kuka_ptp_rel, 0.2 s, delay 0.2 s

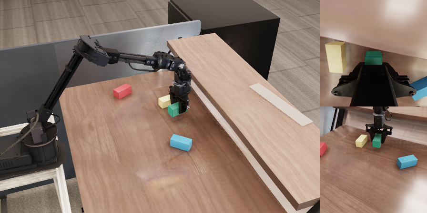R joints 6 36 -18 1 69 -10, 429 50 41, 2 0 -100, 28 -96 0, 29. Camera 102 -824 739, 23 77 -60, 96 -29 0

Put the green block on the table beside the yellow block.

PTP_REL {A1 0.05, A2 0.28, A3 0.51, A4 0.00, A5 -0.84, A6 0.06}
GRIP(16.3)
